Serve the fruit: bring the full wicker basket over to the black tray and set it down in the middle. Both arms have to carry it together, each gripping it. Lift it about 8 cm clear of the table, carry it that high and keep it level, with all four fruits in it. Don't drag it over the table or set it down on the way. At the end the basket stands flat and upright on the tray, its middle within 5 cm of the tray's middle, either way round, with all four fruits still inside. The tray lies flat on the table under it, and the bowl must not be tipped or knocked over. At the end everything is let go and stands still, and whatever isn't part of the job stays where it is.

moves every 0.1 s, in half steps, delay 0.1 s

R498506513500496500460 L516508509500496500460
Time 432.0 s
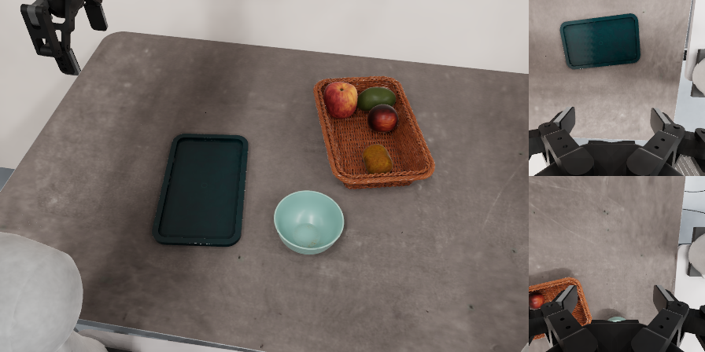C552 R593595344502600499484499401085e574515227 L443589372499600504483504401085e423516251

R494512525500490502460 L534514519500490498460
R491522544500482502460 L556526531498482498460
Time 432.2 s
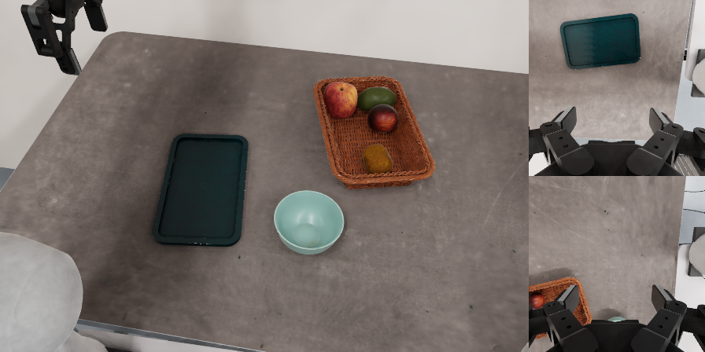C552 R593595345502600500485500401066e575515227 L443589372499600504484504401067e424515252

R488532559500478502468 L576536542495478497467
R489532557498480502483 L574538542493480497482
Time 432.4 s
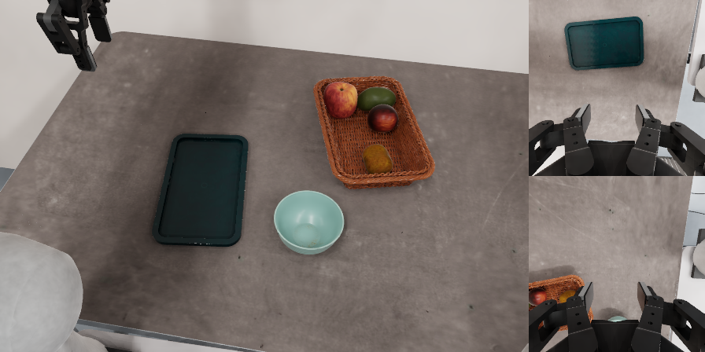C552 R592597349502600502491502400037e576513230 L449591375499600505490505401038e425514255

R488536561497478505494 L579540547493478497493
R489536565497476505500 L581540549493476495500
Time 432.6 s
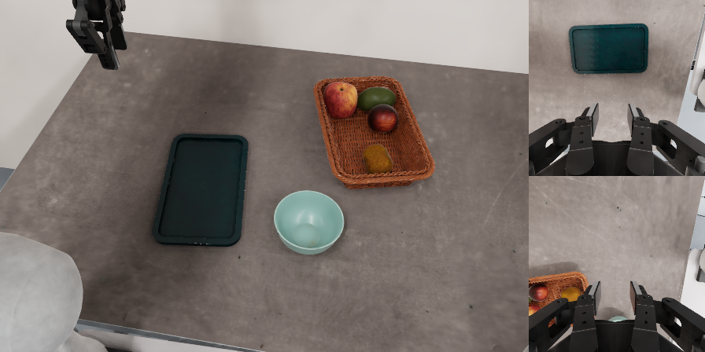C552 R591599351502600502495502400034e576512233 L452593377499600504494504400034e426512258

R490536571497474505500 L588540552493472495500
R488538573497472507500 L592542551493472495500
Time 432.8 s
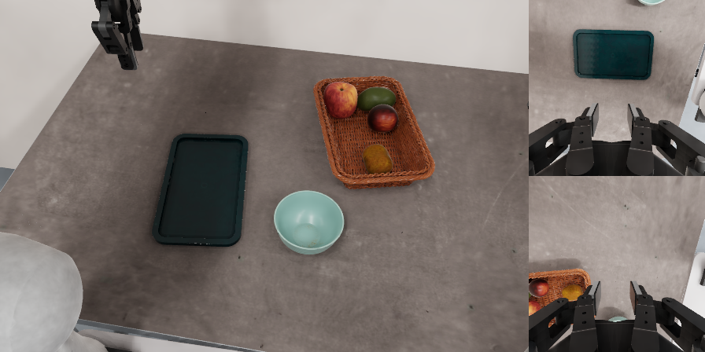C552 R591601356502600503501503400034e578510238 L458596380500600504500504400034e428510263

R487540575497470507500 L594544553493470495500
R487540575499470506500 L594546553493470493500
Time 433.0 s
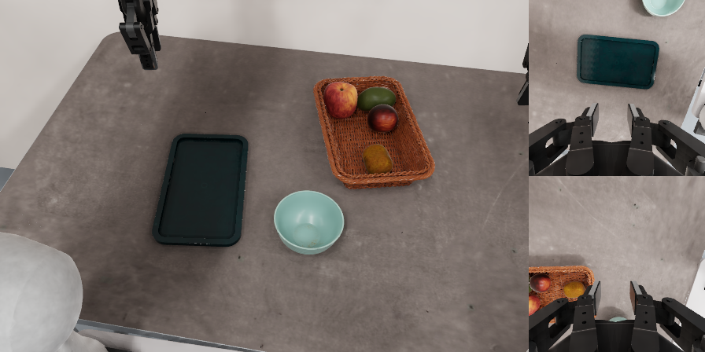C552 R590603360501600503508503400034e579509243 L464598383500600503507503400034e430509269

R484542574499470506500 L594546553493468493500
R484542574499470506500 L592548553493468493500
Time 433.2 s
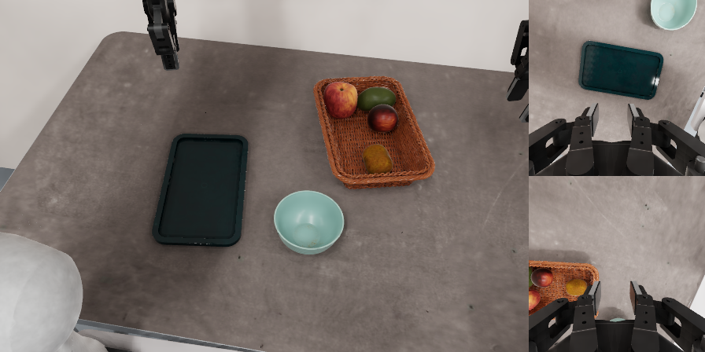C552 R589606367500600504518504402034e580507250 L471602388501600502517502401034e432507277

R482542572499470506500 L592548553491468493500
R482542574499468508500 L592548551491468493500
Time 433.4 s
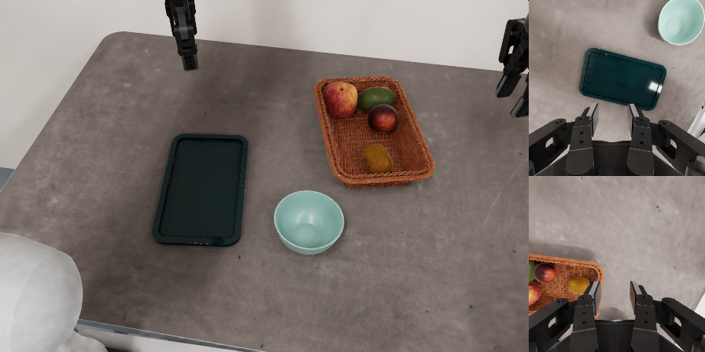C552 R588608370500600504524504403034e581507254 L476604390502600502522501403034e434507282

R482544574499468508500 L592550551493466493500
R484546574499468508500 L592550551493466493500
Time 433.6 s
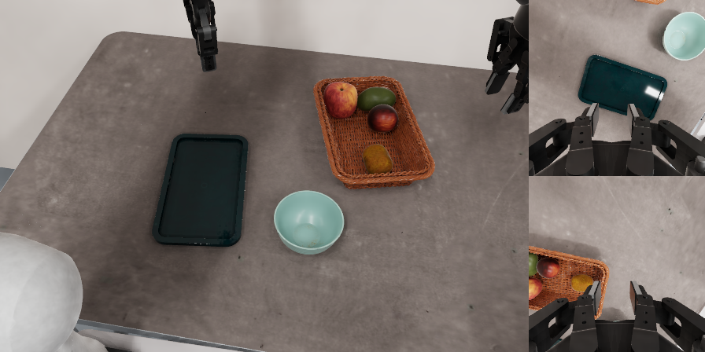C552 R587610375498600505532505405034e581506260 L482607393502600501530500405034e435506288

R486548571499466506500 L592552551493464493500
R484550572499466506500 L592552551493464493500
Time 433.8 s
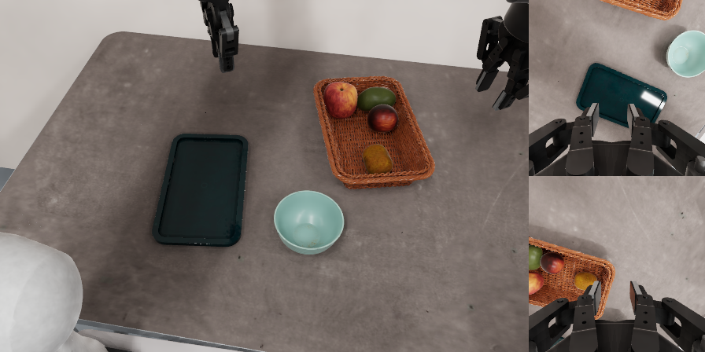C552 R587613379497600505539506408034e582506265 L488610397504600500538499408034e437507295

R485546567499468506500 L585550548493464493500
R486548569499466508500 L583552549493464495500
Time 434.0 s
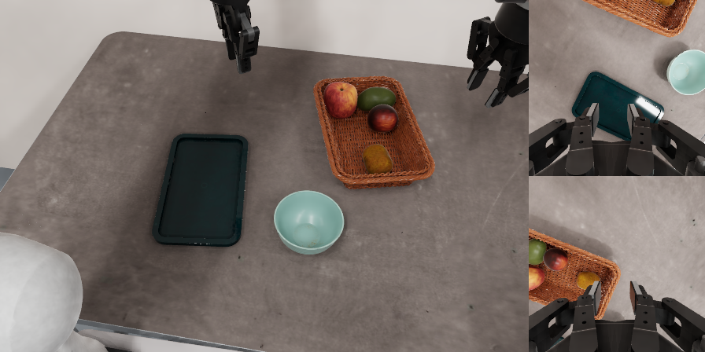C552 R586616384496600505547506412034e582507271 L494614400506600499546497411034e439508301

R486550569501464508500 L581554549493462495500
R488544563501468506500 L573550544495466497500
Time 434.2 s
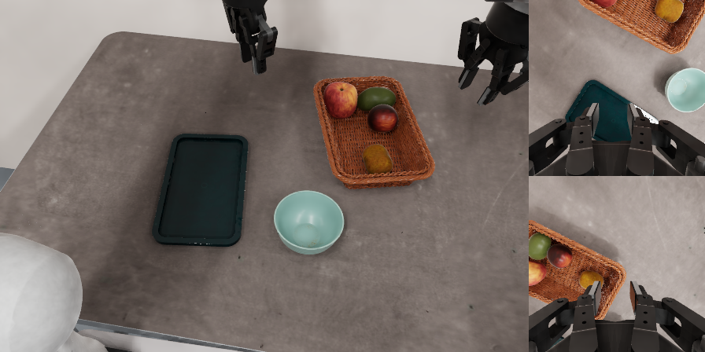C552 R585619388494600505555507417034e582507276 L499617402508600498554494416034e440509307

R486548563501466506500 L573552546495466497500
R485552564501462506500 L573556546495462497500
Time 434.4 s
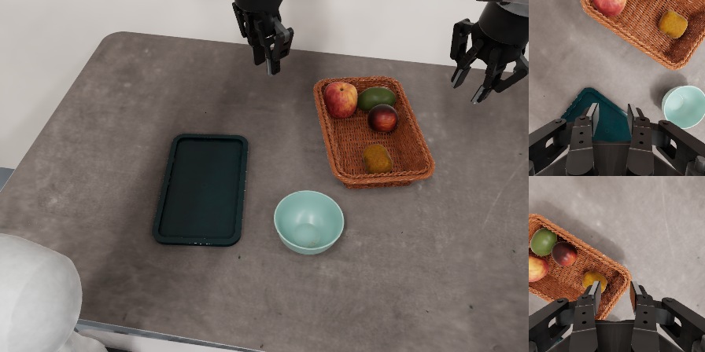C552 R584622393493600505564508423034e582508283 L505621406510599498563492423034e442511313

R487544553501468506500 L560548540496468499500
R487548555501466506500 L564552542496464499500
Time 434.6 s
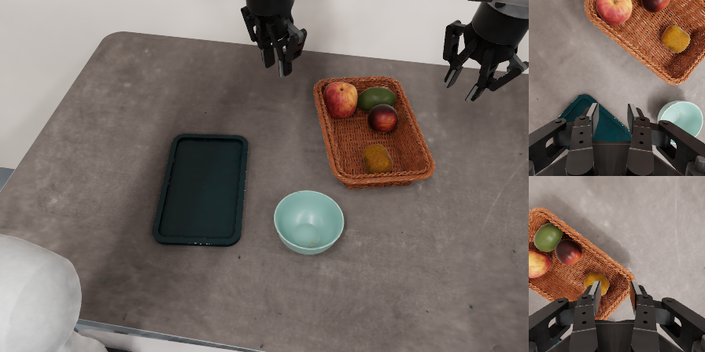C552 R583625396491600504570509429034e581510287 L510624408511599497570490429034e444513318

R488552559501460508500 L566556543494460499500
R488542547501470506500 L551544536496470499500
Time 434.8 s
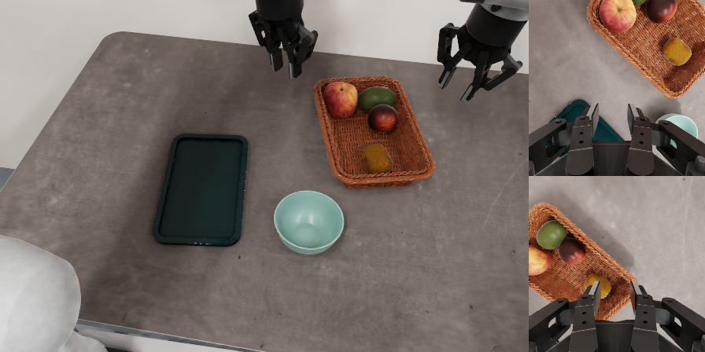C552 R583627398490599504575510435034e581511290 L513626410512599497575489434034e445515321

R488546549503466506500 L551550536496468499500
R488552549503462508500 L551554540496462499500
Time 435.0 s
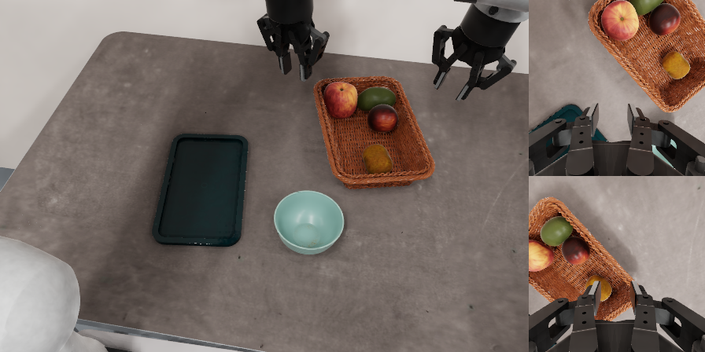C552 R583630401489599504580511441034e581512294 L517629411513599496579487440034e446517325

R484556551504456510500 L551560540496454499500
R486560551504454510500 L555564539496452499500
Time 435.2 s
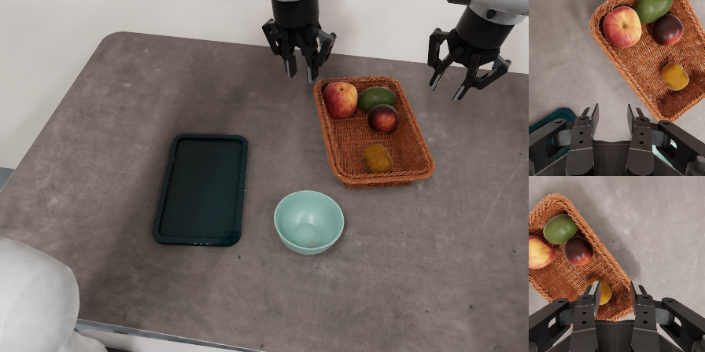C552 R581634404487599504587513453034e581514299 L521633414515599497587485453034e449520329

R488564549503452508500 L551568538495450497500
R490564546503452508500 L547568535495450497500
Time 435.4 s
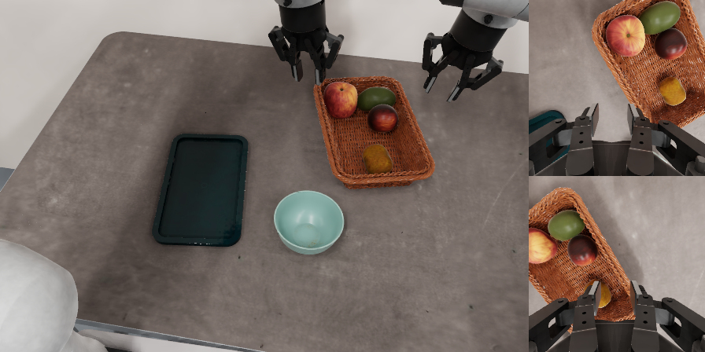C552 R581638407486599503593514465034e582516303 L525637416517599497592484464034e451522333

R492548534501466508500 L531550527498464498500
R491546530503468508500 L526546524496466499500
